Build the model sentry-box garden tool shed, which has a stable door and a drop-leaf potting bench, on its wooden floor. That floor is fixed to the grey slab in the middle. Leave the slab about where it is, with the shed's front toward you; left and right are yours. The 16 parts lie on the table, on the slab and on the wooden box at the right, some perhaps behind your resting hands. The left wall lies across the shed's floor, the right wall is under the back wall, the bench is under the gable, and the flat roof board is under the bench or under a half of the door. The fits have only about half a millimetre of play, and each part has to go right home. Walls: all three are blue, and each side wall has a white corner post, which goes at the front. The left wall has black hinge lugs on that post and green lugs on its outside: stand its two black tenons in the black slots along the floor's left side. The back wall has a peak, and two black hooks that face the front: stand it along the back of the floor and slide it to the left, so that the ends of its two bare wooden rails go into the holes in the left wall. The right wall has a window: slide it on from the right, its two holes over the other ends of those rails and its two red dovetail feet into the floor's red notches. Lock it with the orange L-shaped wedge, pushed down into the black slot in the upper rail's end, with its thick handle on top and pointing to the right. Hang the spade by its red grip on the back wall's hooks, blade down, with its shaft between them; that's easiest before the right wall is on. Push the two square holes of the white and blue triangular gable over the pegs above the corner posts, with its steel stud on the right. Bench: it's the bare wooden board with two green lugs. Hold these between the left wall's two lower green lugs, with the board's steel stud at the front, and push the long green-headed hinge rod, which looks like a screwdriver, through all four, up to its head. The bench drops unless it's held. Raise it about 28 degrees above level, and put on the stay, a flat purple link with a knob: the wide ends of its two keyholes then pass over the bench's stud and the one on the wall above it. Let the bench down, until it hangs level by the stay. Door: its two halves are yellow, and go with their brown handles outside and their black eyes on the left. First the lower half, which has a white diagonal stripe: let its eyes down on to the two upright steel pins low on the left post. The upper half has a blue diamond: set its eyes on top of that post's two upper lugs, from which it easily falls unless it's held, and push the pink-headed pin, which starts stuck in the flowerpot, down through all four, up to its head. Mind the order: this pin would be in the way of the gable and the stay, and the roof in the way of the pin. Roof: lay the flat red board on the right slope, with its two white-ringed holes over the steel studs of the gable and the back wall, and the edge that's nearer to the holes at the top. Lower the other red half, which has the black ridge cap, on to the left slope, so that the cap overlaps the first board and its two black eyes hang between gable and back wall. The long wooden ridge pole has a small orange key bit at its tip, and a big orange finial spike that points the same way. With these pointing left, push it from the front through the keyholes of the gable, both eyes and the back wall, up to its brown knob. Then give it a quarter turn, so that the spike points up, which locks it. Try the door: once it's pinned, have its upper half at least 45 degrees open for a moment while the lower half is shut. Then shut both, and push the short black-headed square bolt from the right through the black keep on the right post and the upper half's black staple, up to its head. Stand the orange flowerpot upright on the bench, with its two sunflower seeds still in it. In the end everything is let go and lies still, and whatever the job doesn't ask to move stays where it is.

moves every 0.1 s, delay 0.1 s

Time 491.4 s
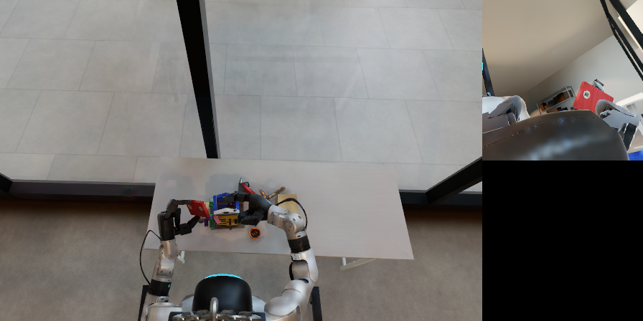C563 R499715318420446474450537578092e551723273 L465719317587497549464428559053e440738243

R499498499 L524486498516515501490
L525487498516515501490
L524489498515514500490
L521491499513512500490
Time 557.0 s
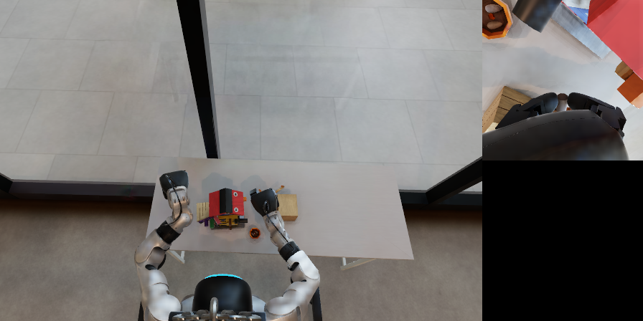C563 R523760338504594533434478572013e551725270 L453727335505600499494502600029e438712282

R497483490507493506491
R498482489508492506491
R498479489509492506491
R500474486511490506491 L506485488499501499500
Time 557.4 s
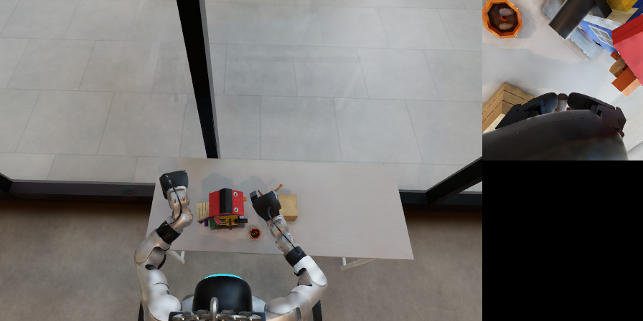C563 R522755335496591542429468563013e556724266 L453727335505600499494502600029e438711282

R500470484513488506491 L513469477498503499500
R500465481515486506491 L520458470497508497500
R499462479516485505491 L526459469495513495500
R499463477516484504491 L525466472492516494500
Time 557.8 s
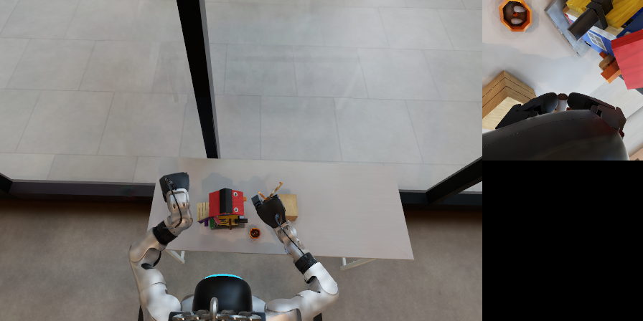C563 R523745329485583554423456546013e563721261 L457717328508600495499505600029e436706283

R498465477515484503491 L524471475491518493500
R498468478514485501491 L521477479489519492500e497479502
R498471478513486500491 L519479482489519491500e496479501
R498473476513485498491 L517483485489519491500
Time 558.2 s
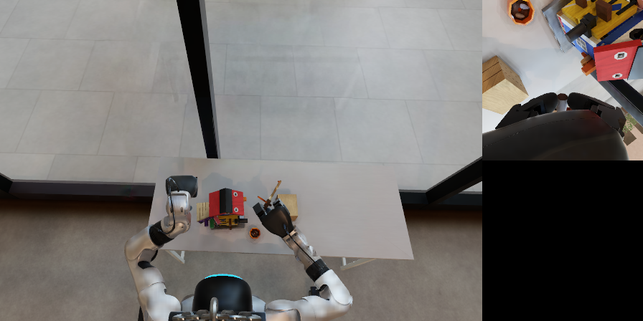C563 R523734322473572565417449523013e568714255 L465707320514598484520513597029e435700284

R497474475513484497491 L518488486488520491500
R495477474512483495491 L517487489490520491500
R493480474512482495491 L517487491490519491500
R491487475510481493491 L516488492490519491500e503489502
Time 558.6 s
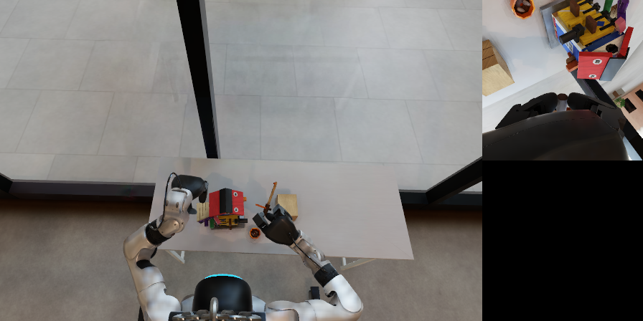C563 R522725314464562569412452498013e572708252 L471702316517593468544522587029e435696285

R489492477509481492491 L516489493490519491500e502487502
R488499479508482491491 L516492493489519492500
R488502480507482490491 L518495493489520492500
R490506481505483489491 L518495495490520491500
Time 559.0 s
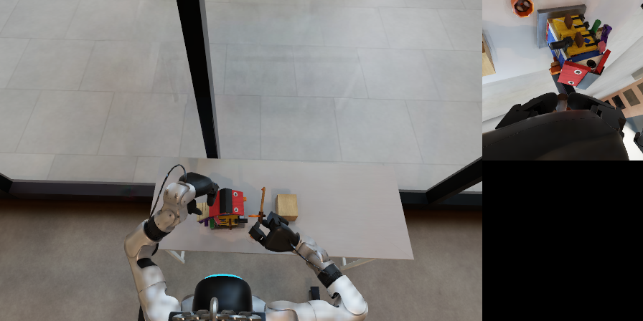C563 R518722307454558568412463472013e573703251 L477699313516587454564526572029e437693286

R491508480503483488491 L518494496490519490500
R489515491501487491491 L522497498490519490500e514495506
R487520502500491493491 L525499499490519491500e517494507
R488522511498496497491 L530508503492515494500
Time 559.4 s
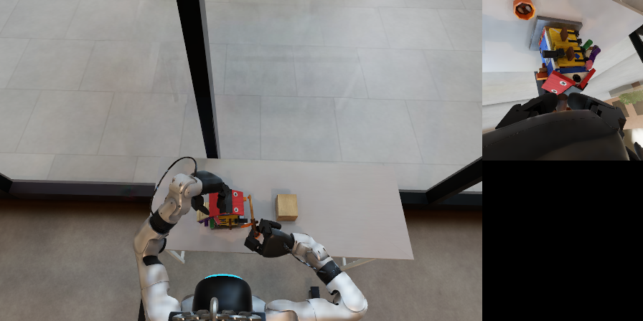C563 R513724303448558562415476453013e572704254 L483699313514580441580526554029e442693288

R492522513497500497491 L534515507494510495500
R494519512496502498491 L530515510497505497500
R498513507497502499491 L527518513499502498500
R501507503497502499491 L524521515
